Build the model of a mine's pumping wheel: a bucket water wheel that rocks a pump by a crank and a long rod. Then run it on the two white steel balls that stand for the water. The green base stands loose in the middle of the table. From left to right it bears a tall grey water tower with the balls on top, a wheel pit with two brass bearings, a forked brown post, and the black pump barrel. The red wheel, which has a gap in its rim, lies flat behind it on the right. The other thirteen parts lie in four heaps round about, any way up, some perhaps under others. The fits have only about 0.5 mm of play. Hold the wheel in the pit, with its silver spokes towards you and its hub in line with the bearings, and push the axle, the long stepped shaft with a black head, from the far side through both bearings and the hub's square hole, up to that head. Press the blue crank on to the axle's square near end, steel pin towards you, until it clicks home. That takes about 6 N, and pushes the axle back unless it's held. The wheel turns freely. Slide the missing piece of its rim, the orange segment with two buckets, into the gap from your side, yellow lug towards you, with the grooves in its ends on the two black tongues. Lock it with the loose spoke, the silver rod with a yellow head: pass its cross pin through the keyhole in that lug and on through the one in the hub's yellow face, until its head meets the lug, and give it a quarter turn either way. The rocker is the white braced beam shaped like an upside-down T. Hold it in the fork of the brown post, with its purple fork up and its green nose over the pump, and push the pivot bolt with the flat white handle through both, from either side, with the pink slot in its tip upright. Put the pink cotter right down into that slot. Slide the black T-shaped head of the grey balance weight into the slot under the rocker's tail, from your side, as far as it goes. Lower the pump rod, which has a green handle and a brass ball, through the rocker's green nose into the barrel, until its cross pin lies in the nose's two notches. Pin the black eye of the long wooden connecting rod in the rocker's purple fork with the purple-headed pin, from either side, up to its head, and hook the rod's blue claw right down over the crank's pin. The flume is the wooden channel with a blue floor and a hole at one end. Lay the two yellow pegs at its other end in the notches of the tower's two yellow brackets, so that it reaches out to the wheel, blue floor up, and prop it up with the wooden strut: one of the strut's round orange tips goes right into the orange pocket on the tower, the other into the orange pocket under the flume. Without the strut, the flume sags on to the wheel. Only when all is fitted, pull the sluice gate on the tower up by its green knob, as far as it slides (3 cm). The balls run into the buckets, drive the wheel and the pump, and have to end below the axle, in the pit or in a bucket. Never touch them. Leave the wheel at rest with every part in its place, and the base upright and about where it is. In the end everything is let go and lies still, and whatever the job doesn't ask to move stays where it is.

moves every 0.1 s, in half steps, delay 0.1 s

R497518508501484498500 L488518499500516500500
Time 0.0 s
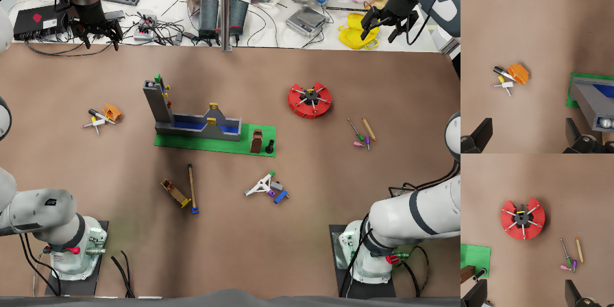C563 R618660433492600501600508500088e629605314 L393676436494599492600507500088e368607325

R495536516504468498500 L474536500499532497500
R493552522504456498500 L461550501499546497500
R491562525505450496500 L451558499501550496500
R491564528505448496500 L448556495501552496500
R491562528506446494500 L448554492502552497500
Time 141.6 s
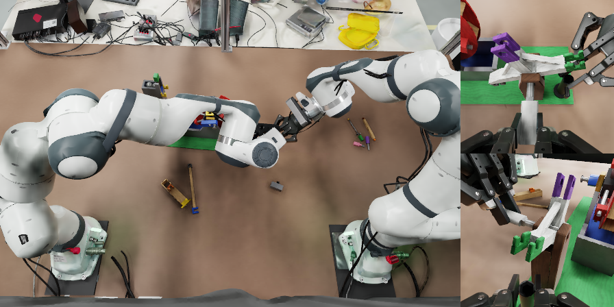C563 R543750390425557466459500591020e624619344 L528740376505587549600499491022e418630328

R503498495 L504500560
R503498495 L503498562503500499490
R503498495 L501498556
R503498495 L501498549
R503498495 L500498543
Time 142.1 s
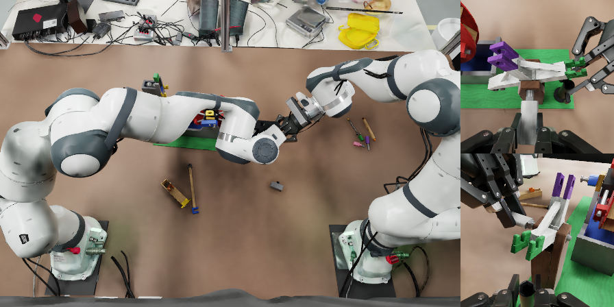C563 R543750390425557466459500591020e624619344 L528740378505587549600499492022e418631329

R503498495 L501498539
R503498495 L500498536
R503498495 L499498531
R503498495 L497498522
R503498495 L498498521
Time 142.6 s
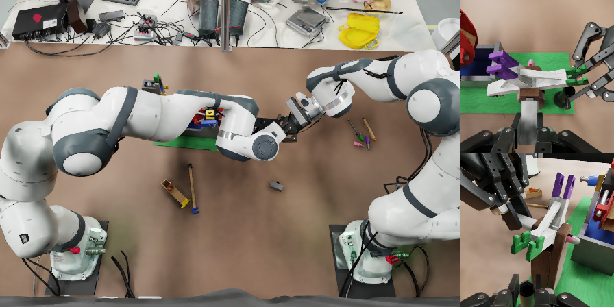C563 R543750390425557466459499591020e624619344 L529741381505587549600499491022e418632330

R503498495 L498498521
R503498495 L498498518
R503498495 L497498515
R503498495 L497498515
R503498495499500502526 L499498509
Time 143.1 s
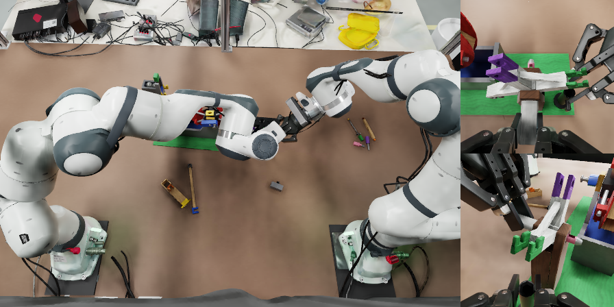C563 R543750390425557466459499591020e624619344 L529741382505587549600499491022e419632330

R503498495499500502526 L500500500500500500490
R503498495499500502526 L500500500500500500526
R501498498499500502517 L500500500500500500526
R499494509 L500500500500500500526
R497494512 L499502497498500499517
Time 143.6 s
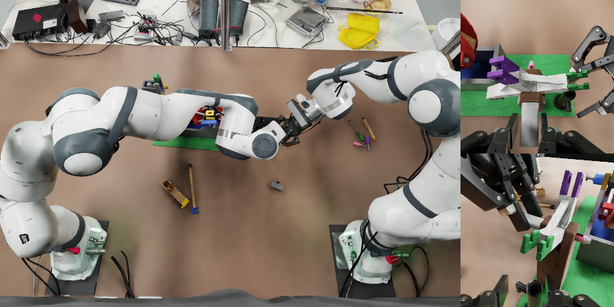C563 R544750388425557466458500591046e624619343 L528740383505587549600499492037e418632330

R497494512 L502504489498502499505
R496496509 L503504488
R494496508 L503504488
R494496506 L501504488
R493498503 L499504490
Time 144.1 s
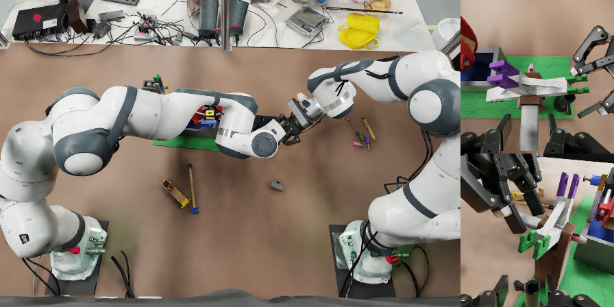C563 R544750389425557466459499591046e624619343 L529740383506587550600498491048e418632330

R496500502 L498504492
R497504501 L497502493
R497504501 L498502496
R503500502 L497500498
R507496504
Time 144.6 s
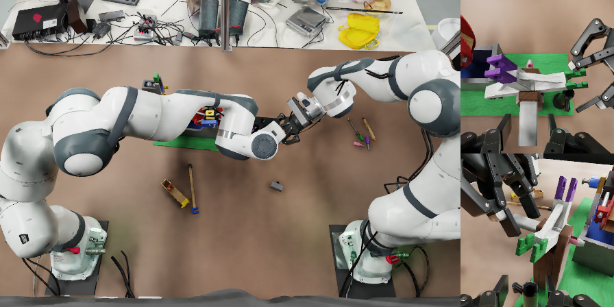C563 R544749390425556466459499591046e624619343 L529741382506587549600498490048e419632330

R513490509 L498492496
R519486510 L497486493
R526484512 L496476488
R529482510 L495468485
R537476510 L495460482
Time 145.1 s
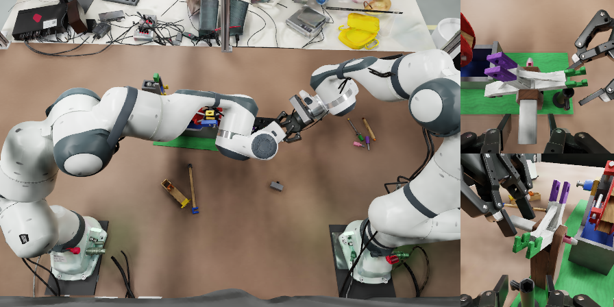C563 R545747392423555467460499592046e625618343 L529741381506587549600498491048e418632330

R542472509499496494500 L492456480
R557466511493498488500 L486444474
R568462514488502482500 L479436470
R564472509480508472500 L454430482501508513500
R554482502473514465500 L431426495501516520500
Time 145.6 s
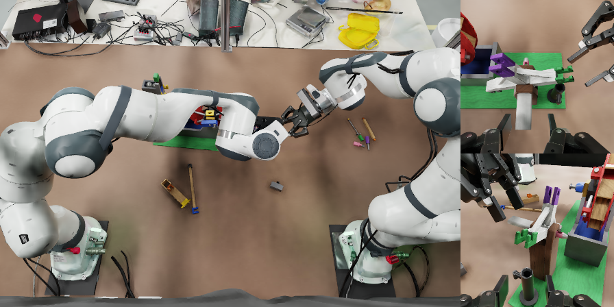C563 R553743396423555466462503592046e627617342 L530734377508587548599497490048e416629328

R535492494478510471500 L433444504502514518500
R525498490481510471500 L422450520501518520500
R524502489479510470500 L414456529499522523500
R525504490479510470500 L411460533496524524500
R528504494479512467500 L410452539496526524500
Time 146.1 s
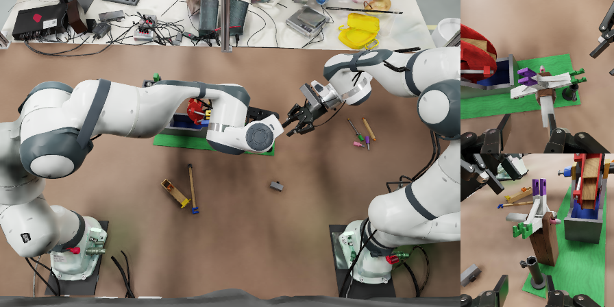C563 R558741397428560464472522593046e627615339 L521725379504588547597508478048e409622325

R528504497480514465500 L410444541498526525500
R528502497482514466500 L414440539498526525500
R527502496482514466500 L417436539498526525500
R528502497483514467500 L420432538496528524500
R527502499483514465500 L420432541496528524500
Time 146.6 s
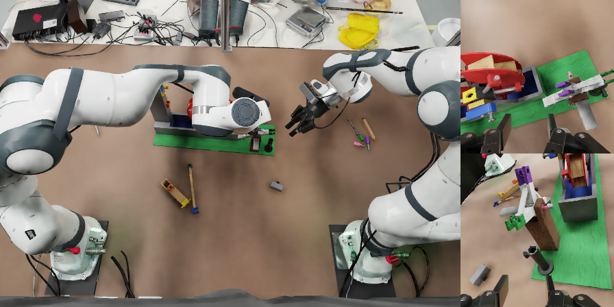C563 R562742396434565462486538591046e627615338 L508716388499590545590520461048e401616325

R523502498489510473500 L438448529498520518500
R522502500490510472500 L440448530498520518500
R524502499488512471500 L440446530495522518500
R526502500488514468500 L434438538494524520500
R522500500492510473500 L443446532496518517500
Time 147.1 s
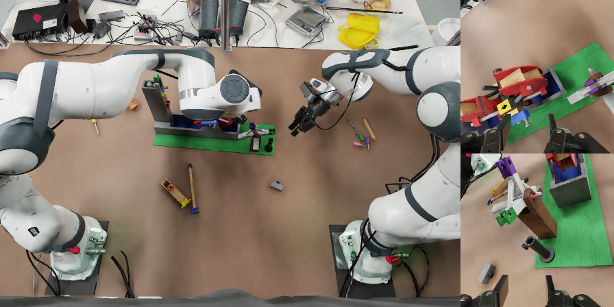C563 R565742396440569461500549587046e626614337 L498707396496591542580528447048e395612323

R522500500492512473500 L442440536496518517500
R523502501491512470500 L444438537495522518500
R528502502489516469500 L441430542494526520500
R522502503492512473500 L451438537495520516500
R524502504493512471500 L452436540495520516518
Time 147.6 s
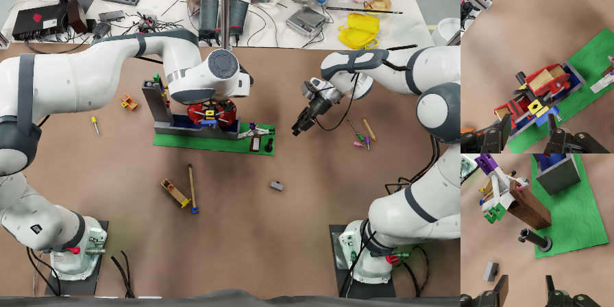C563 R567743396445573460514556582046e625614336 L488698403493591540568534435048e390610321

R525502502491514470500 L450436543493522517518
R527502503490516467500 L446432549492524519516
R522500503494512472500 L455442540493518514500
R522500503494512472500 L452442543493520514500
R524500504494514470500 L449442545493522514500
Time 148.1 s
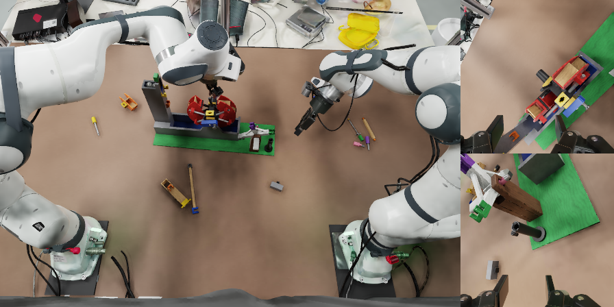C563 R570743397450576459529559575046e625614336 L480689412490592538554537424066e387609321

R527500503492518468500 L441438552491526518500
R521500504496514473500 L452448540492520512500
R523498505494514472500 L449448545491520513500
R526500505494516470500 L443448546490522515500
R527500506493518467500 L437446552489526517500
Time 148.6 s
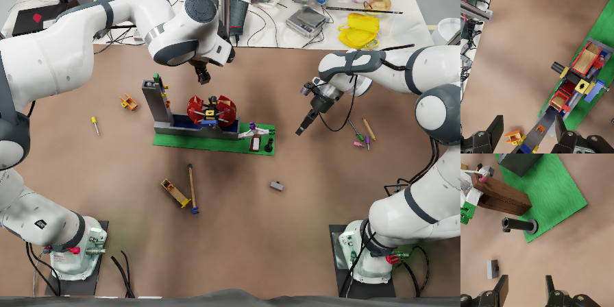C563 R573744397456579458544560567046e624613335 L472681420488593535539537415066e385609322

R528500504494520465500 L431448557489530517500
R528498504493522464500 L428452562487530516500
R528498504494520465500 L430460559487528516500
R527498506494522465500 L426470557486530514500
R528498504495522463500 L426480557486532514500
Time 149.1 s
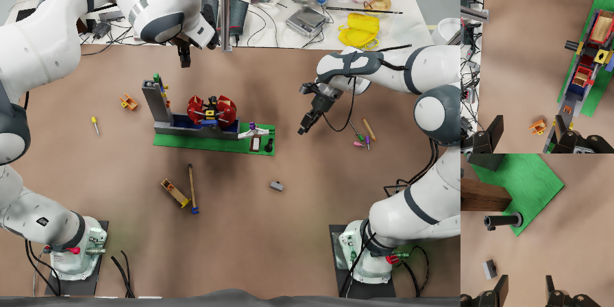C563 R577744397464583458562555555046e623613335 L459673430485594532517534408066e383609324

R527496506496522466500 L431488553487530513500
R527496506498522467500 L427500552487530513500
R527496506498522467500 L424510550485530512500
R527496506498520467500 L426516547485528512500
R523496505500514474500 L448514535487520508500
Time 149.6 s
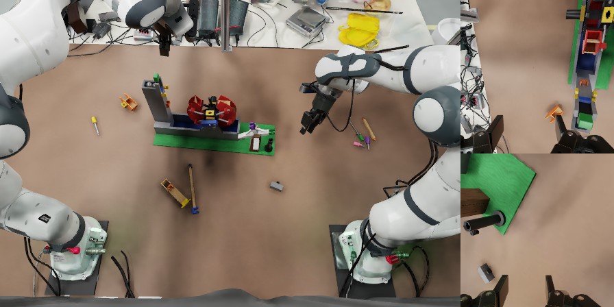C563 R580745398472586457579546541046e623613334 L446672439484594528494528404066e381609326

R518494505501512477500 L457520529491516506500
R518494505502510479500 L464524522492514504500
R518494505502508479500 L465524520492514504500
R516494505503508481500 L465524520495512504500
R514494504502506482500 L468522520495510504500
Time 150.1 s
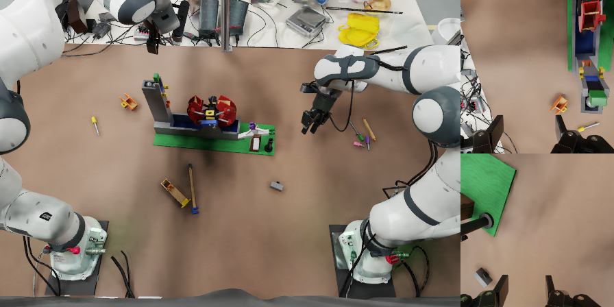C563 R582745398476587458586539533046e622613334 L437675443482595525482522404066e379610328

R514492504504504483500 L473520518496508502500
R514492504503504485500 L477516516496506502500
R514492504504502486500 L480514516497506501500
R514492504504502486500 L480514516497506501500
R514492504504502486500 L480514516497506501500
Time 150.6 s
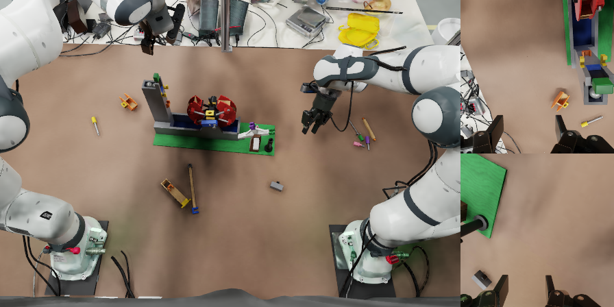C563 R583746398479588458589535529046e622613334 L433678444482595524477519405066e378610328

R511492505503502488500 L482512512
R509492504503500488500 L488510511
R509492504504498491500 L492506509
R509492504504498491500 L494504508
R505492503503498492500 L494504508
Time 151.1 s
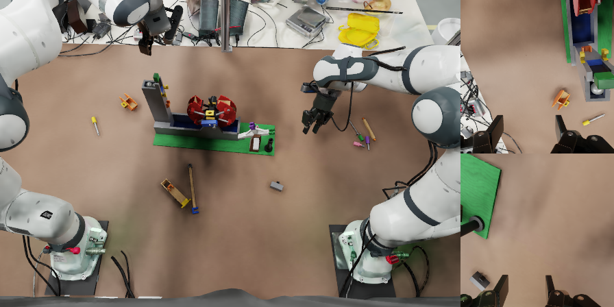C563 R584745398481589458590533528046e622613334 L432679445482595523475518405066e378610328

R503494502 L494502508
L494502508
L496502507
L499502504
R501504498 L502502504
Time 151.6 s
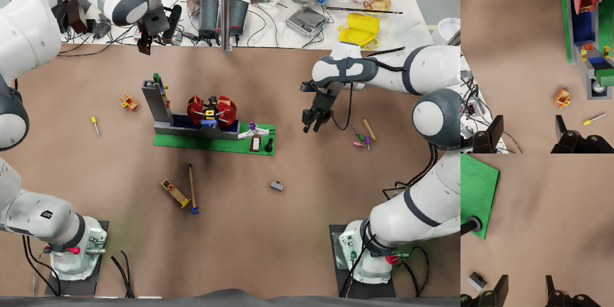C563 R585744399484590459591529529046e621612333 L431679446482595523475518405066e378610328

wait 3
L503496499
L502496501
L502496501
hold
hold
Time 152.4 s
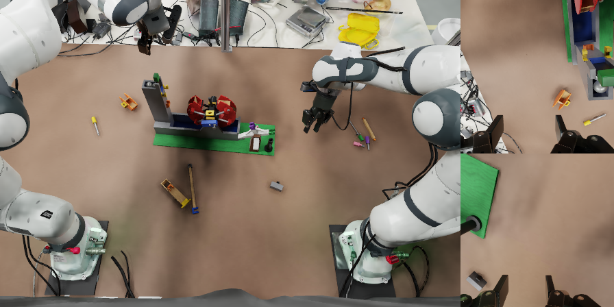C563 R585744398484590459591529529046e621612333 L431679446482596523475519405066e378610329

hold
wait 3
R504504501500508493500 L481522504496508502500
R511504502499514487500 L458542509495516504500
R515504503499520480500 L438560514491520506500
R512502503499518483500 L440556511495516504500
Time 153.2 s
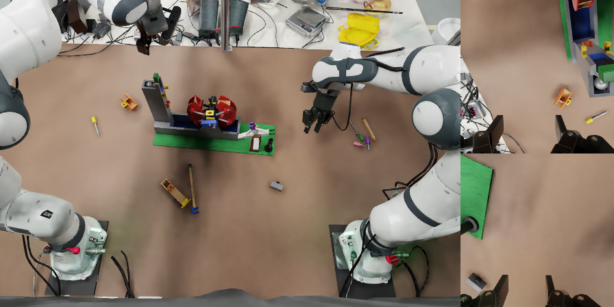C563 R586745398485590459593526525046e621612333 L429681447482596523470516406066e377610329

R512502503500518481500 L437562509495516504500
R516502505500520478500 L437566504495516504500
R518502505501522477500 L433572499495518504500
R514500507500518481500 L445560497496514502500
R517500507500522481500 L443564496496514502500
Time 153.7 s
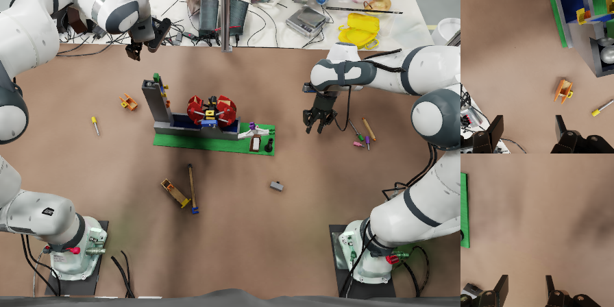C563 R588745398492591459598514513046e621612333 L418693450481596520459511409066e375610331

R519500508501524477500 L442568493496516502500
R521498509501524477500 L444568494498516503500
R522498507503528473500 L441574492498514503500
R522498507503530471500 L438578493498514503500
R519498508502526475500 L448566492498512503500
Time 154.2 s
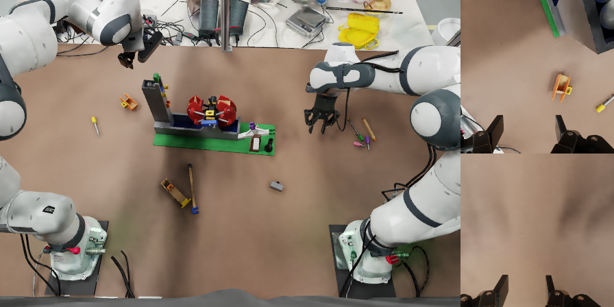C563 R592746399499592460600500498046e620612333 L409705451482597519451508413066e373610332

R520498506502526475500 L445568492498514503500
R522496507503528473500 L443572491498514506500
R521496509504526476500 L448566492499512504500
R522498507506528473500 L446568491498512506500
R523498508507532468500 L445566492500512507500
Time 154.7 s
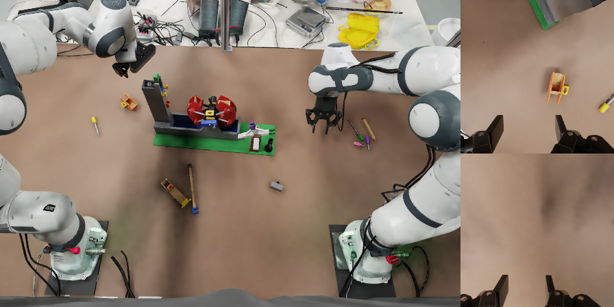C563 R596746399507592461597484481046e619612332 L402718450483597516445505417066e371611334

R528498509509536465500 L445564492502514508500
R529498507510538463500 L444564494502514508500
R529500507511540464500 L445562492502512508500
R529500507513540463500 L448562492502512508500
R529502507514540464500 L446564491502512508500
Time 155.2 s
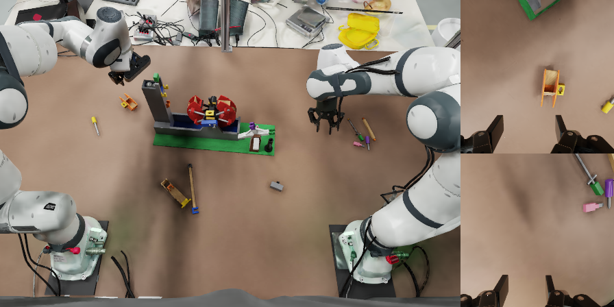C563 R601746400519591464584466458046e618612332 L395729450483597515440502420066e369613338

R530502505514540464500 L446570491503514507500
R530502505516538465500 L446574491501514506500
R530502505516538465500 L447576489501514506500
R530502505519538464500 L452578492501510506500
R530502505520538466500 L461578498503508507500
